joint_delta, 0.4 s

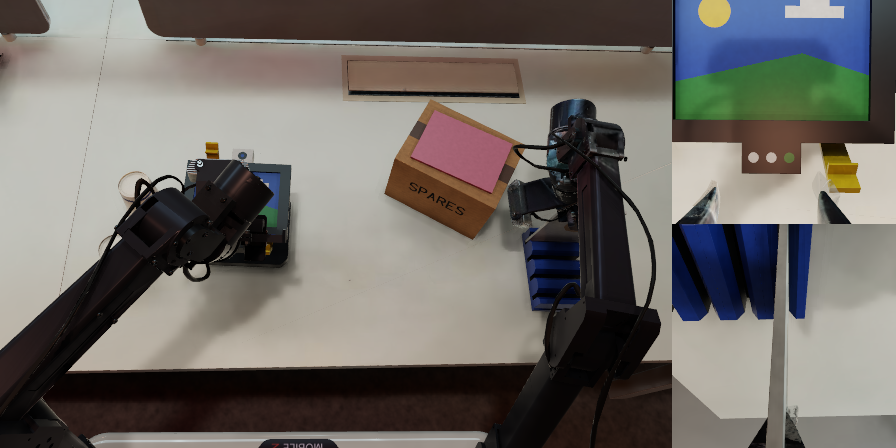R joints -10 116 114 -79 29 -101, 392 -466 155, 1 -49 -87, 100 -3 3, 5. L joints -42 98 108 -79 -18 -37, 323 96 213, 40 -1 -92, -3 -100 0, 49. Camera 8 -11 957, 41 -6 -91, -2 -100 6

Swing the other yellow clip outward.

R502501496510501502519 L500479417565496508501
